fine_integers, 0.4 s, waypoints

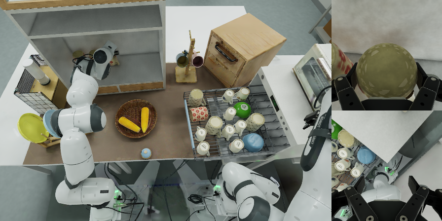R 137 -585 431, -1 0 -100, -73 -68 1, 88. L 896 372 181, 76 12 -64, 16 -99 1, 80. Camera -89 18 1090, 49 -2 -87, -5 -100 0
13666,-58467,43108,28766,-12487,-74,8794,89559,37212,18138,-27842,-2270,-12947,8025

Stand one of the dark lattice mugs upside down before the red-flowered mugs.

13649,-58487,43117,28763,-12483,-75,8800,89417,37211,18153,-27775,-2231,-12895,8800
